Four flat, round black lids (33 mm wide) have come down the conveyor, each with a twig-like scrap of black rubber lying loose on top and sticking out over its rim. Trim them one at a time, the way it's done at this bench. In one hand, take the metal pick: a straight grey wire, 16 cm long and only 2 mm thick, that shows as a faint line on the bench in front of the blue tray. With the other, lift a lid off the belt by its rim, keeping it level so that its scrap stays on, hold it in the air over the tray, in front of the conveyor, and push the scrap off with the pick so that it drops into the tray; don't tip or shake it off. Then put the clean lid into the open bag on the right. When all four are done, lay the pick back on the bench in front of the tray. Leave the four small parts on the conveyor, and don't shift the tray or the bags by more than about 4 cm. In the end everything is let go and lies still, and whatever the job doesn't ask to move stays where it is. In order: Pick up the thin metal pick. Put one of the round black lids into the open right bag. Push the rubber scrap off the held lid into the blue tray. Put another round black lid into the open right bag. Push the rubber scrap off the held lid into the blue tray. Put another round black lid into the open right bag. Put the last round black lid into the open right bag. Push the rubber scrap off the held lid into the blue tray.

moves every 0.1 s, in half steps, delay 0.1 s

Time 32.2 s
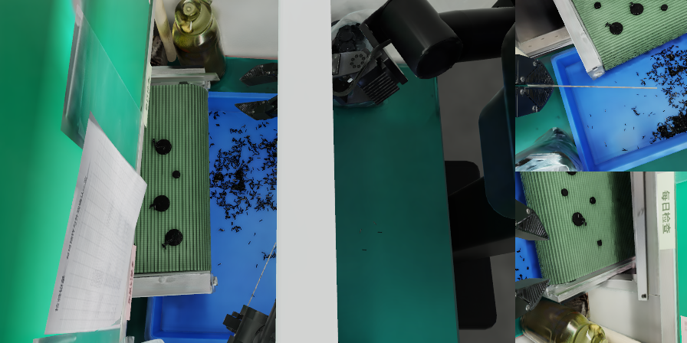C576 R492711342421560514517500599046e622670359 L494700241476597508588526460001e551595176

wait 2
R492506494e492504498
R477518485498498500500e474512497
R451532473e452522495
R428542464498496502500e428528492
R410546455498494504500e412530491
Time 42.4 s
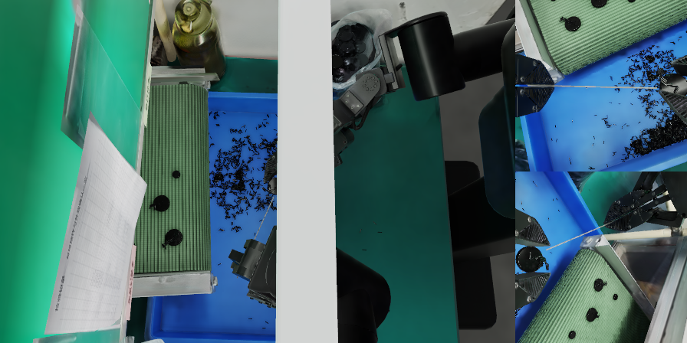C576 R507719299438557447433497574031e628667358 L494718265475596507588526460001e526607197

L515502527
L513502523
L507502514
L504502508
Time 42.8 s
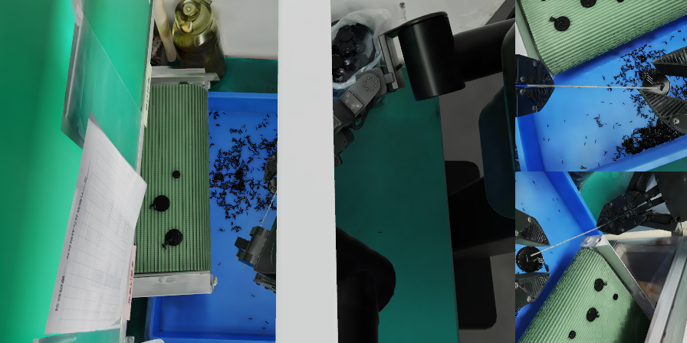C576 R507719299438557447433497574031e628667358 L496718269475596508588526460001e524610200

L496502502
L490502499
L486500495
L480498493
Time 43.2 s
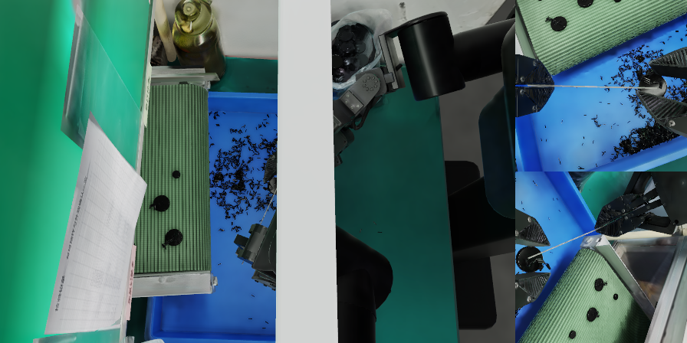C576 R507719299438557447433497574031e628667358 L496719270475597508588526460001e524610201

L478498491
L477500489
L473498489
L471496488
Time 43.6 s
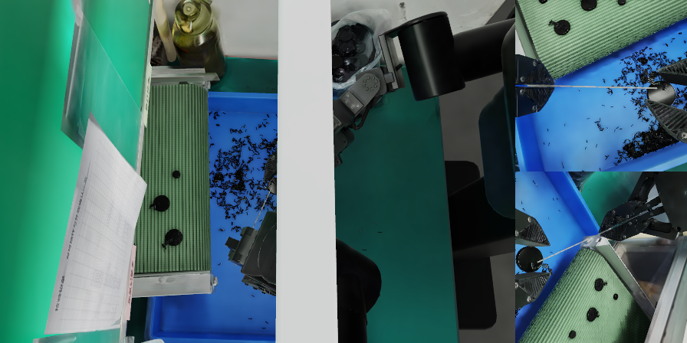C576 R507719299438557447433497574031e628667358 L492719269476597508588525460001e524608200

L473496483
L475496475
L493472448
L510448426
